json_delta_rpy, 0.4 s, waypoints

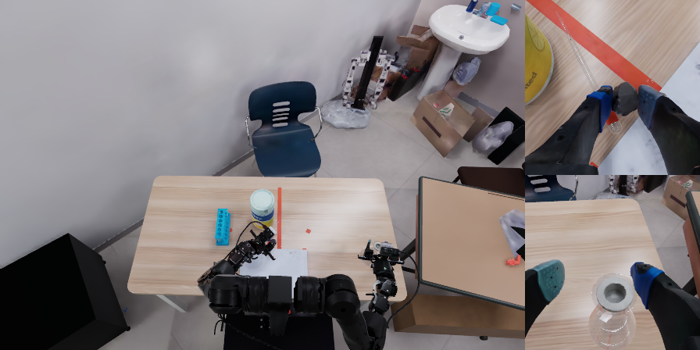R 258 -386 195, 94 -12 -31, -12 -99 2, 56. L 315 30 44, 47 -57 -67, -78 -63 -1, 20. Camera -186 32 1369, 54 3 -84, 3 -100 -2

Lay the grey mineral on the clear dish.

{"right": {"position": {"x": 0.0, "y": 16.5, "z": 3.9}, "rotation": {"roll": 0.0, "pitch": -1.7, "yaw": 9.0}}, "left": {"position": {"x": -34.0, "y": 45.8, "z": -1.7}, "rotation": {"roll": -0.2, "pitch": 0.1, "yaw": 0.2}, "grip": 0.14}}
